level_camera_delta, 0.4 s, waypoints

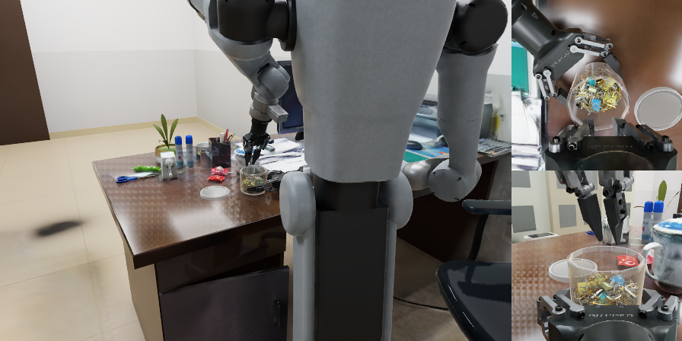R -16 474 1115, -95 24 22, 23 0 97, 90. L -17 398 1117, -20 94 26, -80 0 -60, 26. Camera 498, 0 36 93, 100 0 0

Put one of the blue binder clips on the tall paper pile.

R500500500500500500459 L508503502502504501499
